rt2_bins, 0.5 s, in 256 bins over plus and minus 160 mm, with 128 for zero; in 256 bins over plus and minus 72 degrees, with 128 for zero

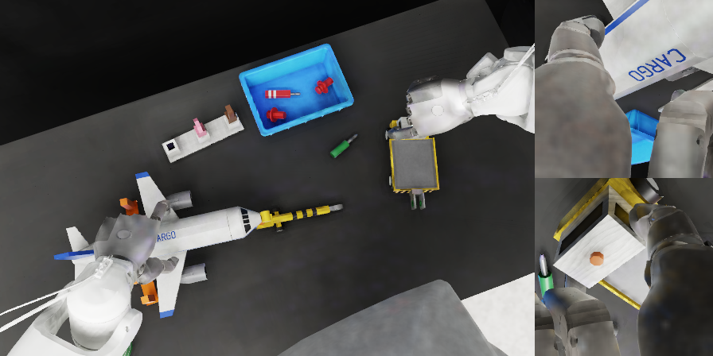R 435 -304 80, 21 -7 -98, -29 -96 0, 50, tips -48 -69 199, -44 -130 198, -19 -80 96, 0 -82 92, 20 -87 81. L 389 203 116, -2 -13 -99, 99 -14 0, 73, tips -53 60 200, -52 145 199, -17 78 100, 1 80 93, 21 83 84. Camera 256 60 998, 19 -7 -98, -35 -94 0

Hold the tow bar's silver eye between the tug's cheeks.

0 116 129 128 128 128 103 246 128 128 128 128 128 128 128 128 128 128 128 128 128 128 128 128 128 128 128 128 128 55 128 128 128 128 128 128 128 128 128 128 128 128 128 128 128
